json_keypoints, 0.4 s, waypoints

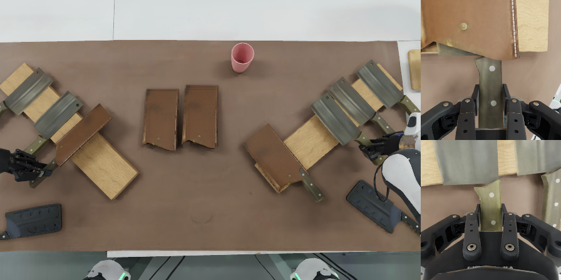R 507 -543 74, 12 7 -99, 52 -85 0, 34. L 431 540 90, -22 -51 -83, -61 -59 52, 32. Camera 436 -8 860, 12 0 -99, -1 -100 0
{"right": {"points": [492.6, -551.9, 192.6, 492.4, -519.8, 73.8, 520.7, -566.3, 73.6]}, "left": {"points": [458.3, 601.1, 189.8, 415.6, 525.0, 103.5, 447.3, 555.8, 76.2]}}

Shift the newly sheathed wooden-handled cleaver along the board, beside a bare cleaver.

{"right": {"points": [492.2, -551.5, 192.9, 500.9, -533.7, 74.1, 511.3, -550.8, 74.0]}, "left": {"points": [411.9, 553.2, 181.5, 402.1, 508.0, 70.3, 416.3, 521.2, 65.5]}}
